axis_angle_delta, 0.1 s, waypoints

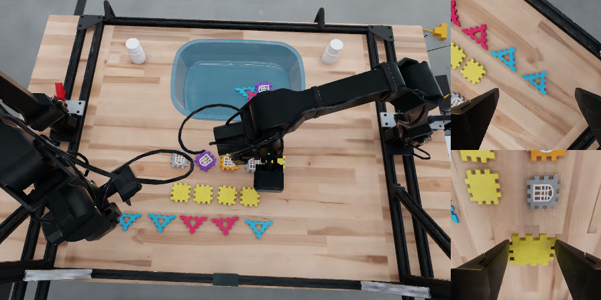R -102 -99 98, -5 -15 -99, 100 -3 -4, 44. L -247 247 148, -19 -16 -97, -61 79 -1, 79. Camera -308 5 778, 32 1 -95, 4 -100 1

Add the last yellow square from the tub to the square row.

right position: -5.0 -0.2 -4.0; rotation: -0.91 0.02 0.41 4.0; gripper: 3.7
left position: 0.0 0.0 0.0; rotation: -0.88 -0.38 -0.30 0.2; gripper: 8.0
